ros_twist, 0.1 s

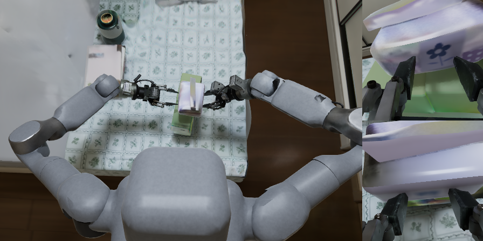R 455 -76 234, 6 67 -74, 100 -8 0, 51. L 461 37 229, 2 -94 -34, -97 7 -25, 47. Camera 19 -7 1353, 29 2 -96, 5 -100 0

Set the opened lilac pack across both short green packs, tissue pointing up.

right_twist: {linear: {x: 0.071, y: 0.041, z: -0.026}, angular: {x: 0.00, y: -0.01, z: -0.04}}
right_gripper: {position: 0.050}
left_twist: {linear: {x: 0.083, y: 0.042, z: -0.024}, angular: {x: -0.04, y: -0.04, z: -0.11}}
left_gripper: {position: 0.047}
